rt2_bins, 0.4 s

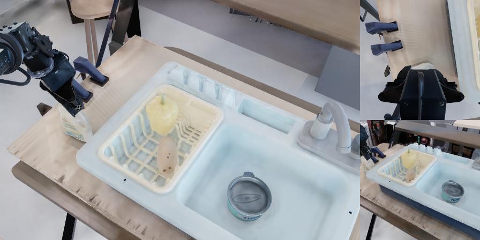R 282 186 93, 23 -4 -97, -16 -99 0, 33. Camera 35 -209 575, 52 35 -78, 56 -83 0

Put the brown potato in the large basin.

0 129 116 157 118 128 140 82
